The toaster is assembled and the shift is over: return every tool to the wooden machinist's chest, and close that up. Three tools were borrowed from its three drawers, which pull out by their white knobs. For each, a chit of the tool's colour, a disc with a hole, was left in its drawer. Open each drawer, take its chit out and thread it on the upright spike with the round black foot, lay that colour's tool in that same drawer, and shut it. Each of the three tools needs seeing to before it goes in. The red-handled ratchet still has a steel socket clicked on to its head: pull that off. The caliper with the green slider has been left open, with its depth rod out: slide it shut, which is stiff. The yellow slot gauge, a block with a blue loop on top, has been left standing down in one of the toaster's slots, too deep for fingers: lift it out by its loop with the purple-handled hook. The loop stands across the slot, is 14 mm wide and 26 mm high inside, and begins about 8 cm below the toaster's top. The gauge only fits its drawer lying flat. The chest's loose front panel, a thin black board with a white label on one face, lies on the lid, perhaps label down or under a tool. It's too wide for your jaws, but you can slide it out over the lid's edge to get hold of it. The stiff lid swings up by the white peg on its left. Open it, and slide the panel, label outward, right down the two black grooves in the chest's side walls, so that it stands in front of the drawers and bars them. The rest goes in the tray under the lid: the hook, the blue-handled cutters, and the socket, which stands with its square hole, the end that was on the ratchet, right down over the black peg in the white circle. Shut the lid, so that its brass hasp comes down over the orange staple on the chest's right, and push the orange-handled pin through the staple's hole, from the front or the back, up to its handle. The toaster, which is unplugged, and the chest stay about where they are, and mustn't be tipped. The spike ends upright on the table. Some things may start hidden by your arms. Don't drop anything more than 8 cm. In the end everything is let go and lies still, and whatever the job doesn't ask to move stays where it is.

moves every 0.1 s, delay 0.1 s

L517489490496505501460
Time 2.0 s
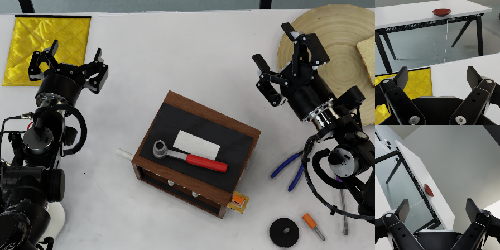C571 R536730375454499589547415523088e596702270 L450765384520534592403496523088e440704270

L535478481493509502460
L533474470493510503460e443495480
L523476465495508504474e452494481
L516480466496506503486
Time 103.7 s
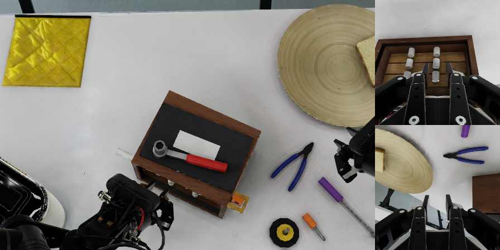C571 R577752330470580552431520430029e621676245 L490773314531577555587500451029e417684270

L505502504500497502500e514499509
L505502504500497502500e514497510
L506498507501498502500
L506499505501498501500
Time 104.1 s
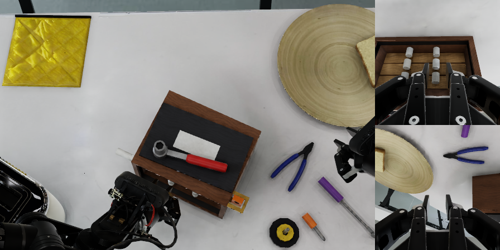C571 R577752330470580552431520430029e621676245 L492773316526578556590502456029e422685273

L504500505501497501500
L502501502e510497506
L501502500e507495505
L502499502
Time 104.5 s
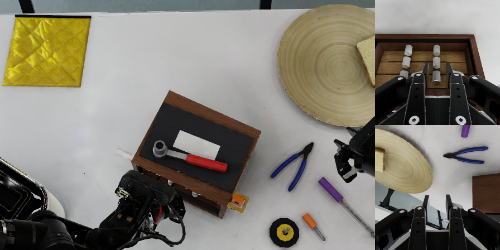C571 R577752330470580552431520430029e621676245 L493774317523578558591503459029e425685275

hold
hold
hold
L501506504
L503510506
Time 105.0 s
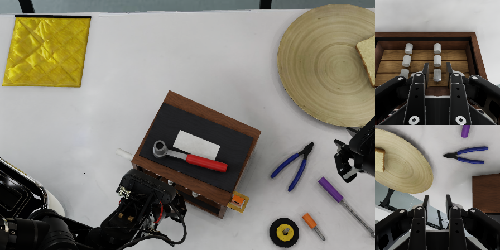C571 R577752330470580552431520430029e621676245 L493774318524578558591503458029e426684275

L503512504
L503511502e512499505
L502508501e512495507
L505501506501501500500
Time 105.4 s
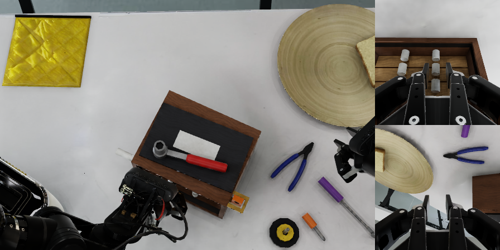C571 R577752330470580552431520430029e621676245 L493778319523579557591503459029e429685276

L504503505
L502506503
L502507502
L501506500e510496504
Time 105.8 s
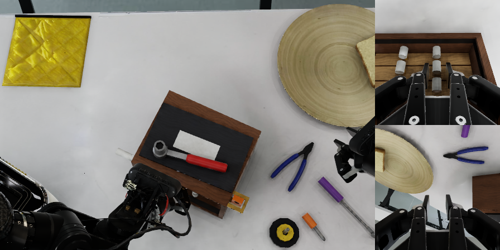C571 R577752330470580552431520430029e621676245 L495779322523578558591504458029e432685278

L500503499e508494504
L504497503
L502499501
hold
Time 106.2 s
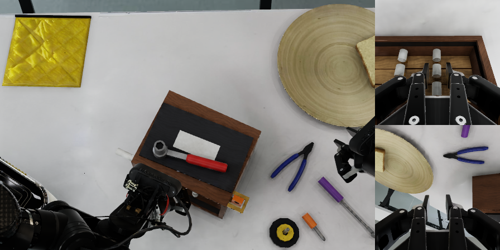C571 R577752330470580552431520430029e621676245 L495780322523578558591504458029e434684279

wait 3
L500500500500500500493
L500500500500500500493
L500500500500500500487
L500500500500500500487
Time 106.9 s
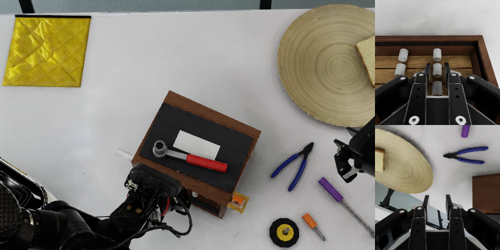C571 R577752330470580552431520430029e621676245 L495780322523578558591504458021e434684279

L500500500500500500489
L500500500500500500491
L499500500500500500495
L499500500500500500495
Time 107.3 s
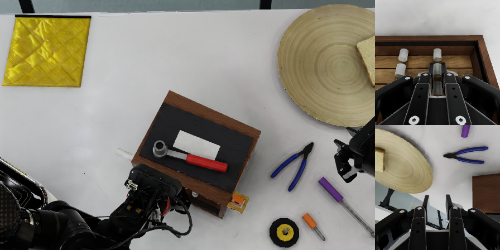C571 R577752330470580552431520430029e621676245 L495780322523578558591504458014e434684278

L500500500500500500495
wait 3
L493500488
L487500475
L485500470
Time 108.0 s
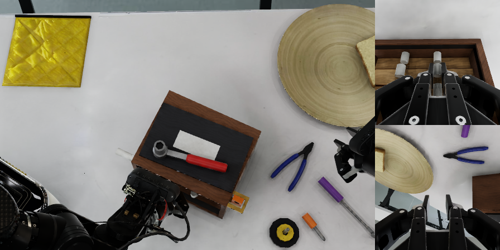C571 R577752330470580552431520430029e621676245 L493780317524578558591504458014e433684278

L485500470e498494501
L491500483e504492504
L493500486
L491500482
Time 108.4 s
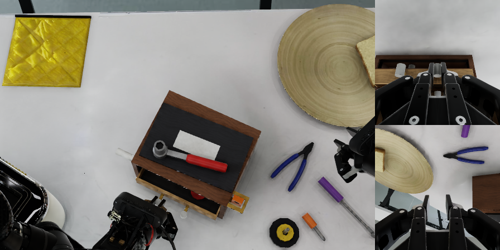C571 R577752330470580552431520430029e621676245 L488780308524578558591504458014e431683278

L490500482
L495500490
L496500493
L495500491
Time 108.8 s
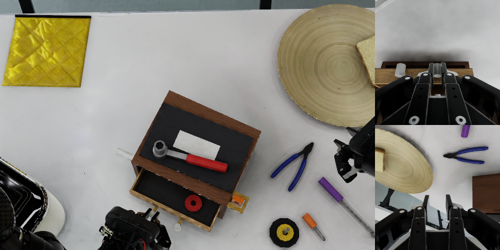C571 R577752330470580552431520430029e621676245 L486780303524578558591503458014e433682279

L495500491
L497500493
L497500495
L497500495
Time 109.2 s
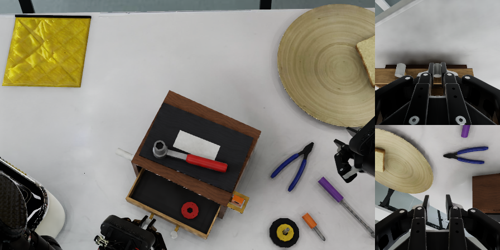C571 R577752330470580552431520430029e621676245 L484780299524578558591503458014e437681280

L497500494
L497500494
L498500496
L499500498
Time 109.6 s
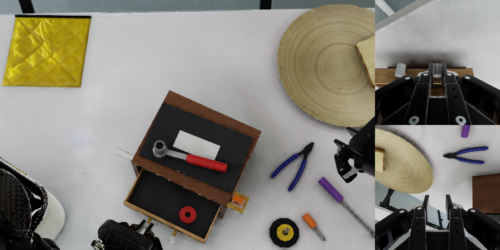C571 R577752330470580552431520430029e621676245 L483780297524578557591503458014e438681281

hold
hold
hold
L499500500500500500518
L500500500500500500518
